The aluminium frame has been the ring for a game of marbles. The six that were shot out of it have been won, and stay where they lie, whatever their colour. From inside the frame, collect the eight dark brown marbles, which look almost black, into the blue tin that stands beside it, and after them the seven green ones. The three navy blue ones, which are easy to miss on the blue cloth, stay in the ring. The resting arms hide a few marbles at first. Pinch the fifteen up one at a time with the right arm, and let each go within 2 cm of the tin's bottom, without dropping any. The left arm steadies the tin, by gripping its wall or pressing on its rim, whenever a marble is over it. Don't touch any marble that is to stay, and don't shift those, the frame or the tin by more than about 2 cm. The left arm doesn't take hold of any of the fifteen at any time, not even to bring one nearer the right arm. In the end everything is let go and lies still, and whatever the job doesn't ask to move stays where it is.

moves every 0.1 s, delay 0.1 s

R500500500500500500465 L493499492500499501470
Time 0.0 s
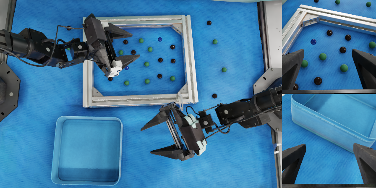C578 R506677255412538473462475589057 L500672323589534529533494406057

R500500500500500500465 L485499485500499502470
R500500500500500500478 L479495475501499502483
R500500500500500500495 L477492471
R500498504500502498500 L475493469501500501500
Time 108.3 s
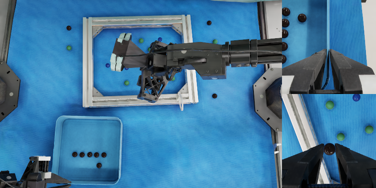C578 R502673295473596508523498597014 L455685224573569498499499400003

R471506469501497503490
R470506469502497504490
R471507470502498503490
R471507469502498504490
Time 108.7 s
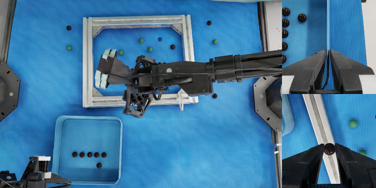C578 R493674287469595509522498597014 L455685224573569498499499400003

R471508470502497504490
R470508469501497504490
R470509469501498503490
R471509469501498503490
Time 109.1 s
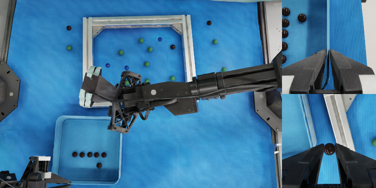C578 R483676278464593510521498598014 L455685224573569498499499400003

R472510469502498503490
R472510469502498503490
R472511469501498502490
R473513469
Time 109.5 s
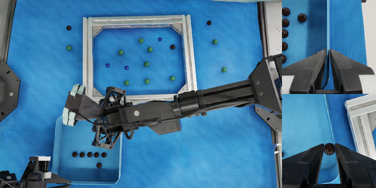C578 R471679267460591510521498598014 L455685224573569498499499400003

R474514470
R474515471
R476519473
R480520475
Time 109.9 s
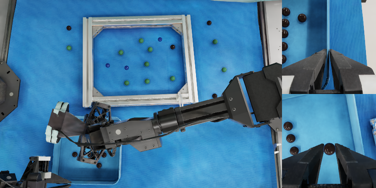C578 R463684260461591510521498598014 L455685224573569498499499400003

R486515481
R490513486
R493513489
R495514490
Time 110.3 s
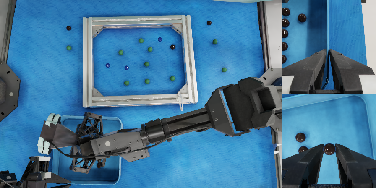C578 R458691256461591511521498598014 L455685224573569498499499400003

R496512490
R497509491
R499507492
R499506493
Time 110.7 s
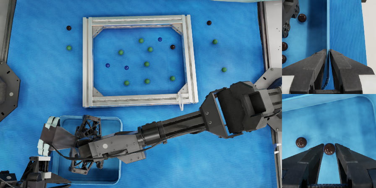C578 R458694255461592511521497598014 L455685224573569498499499400003

R499508494
R499509494
R500506494
R500503494
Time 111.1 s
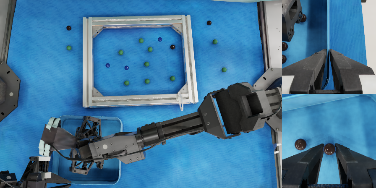C578 R457696255461591511521498598014 L455685224573569498499499400003

R500500494
R501501494
R500500494
R500500494
